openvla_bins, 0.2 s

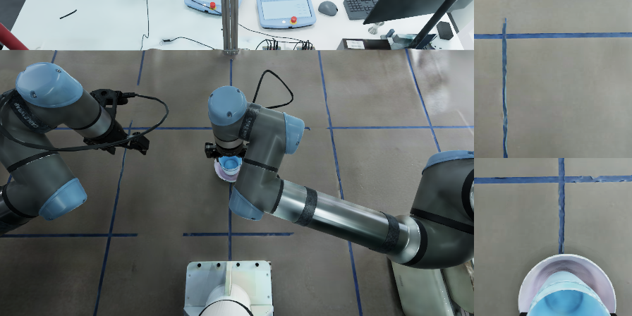R -21 3 721, 0 35 94, 100 1 0, 76. L -317 -19 659, 0 34 94, 100 1 0, 88. Camera 786, 0 -35 -94

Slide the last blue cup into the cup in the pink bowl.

128 128 128 129 128 128 255 128 128 128 128 128 128 255
